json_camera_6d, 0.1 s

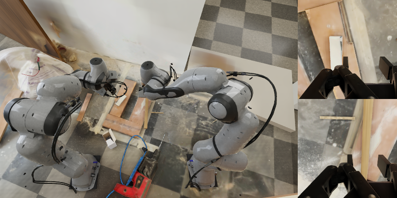R 3 -23 1186, 3 47 88, -100 -4 5, 50. L -287 -51 1205, 1 46 89, -83 -49 26, 59. Camera 1192, 0 -46 -89
{"right": {"position": [0.003, -0.023, 1.186], "rotation": [-0.057, 0.883, -0.465, -0.998, -0.037, 0.053], "gripper": 0.050}, "left": {"position": [-0.287, -0.051, 1.205], "rotation": [-0.554, 0.741, -0.381, -0.833, -0.487, 0.264], "gripper": 0.059}}

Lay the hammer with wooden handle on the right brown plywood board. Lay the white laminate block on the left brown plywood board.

{"right": {"position": [0.017, -0.009, 1.182], "rotation": [-0.041, 0.873, -0.486, -0.998, -0.010, 0.067], "gripper": 0.049}, "left": {"position": [-0.287, -0.051, 1.205], "rotation": [-0.554, 0.740, -0.381, -0.832, -0.487, 0.265], "gripper": 0.059}}
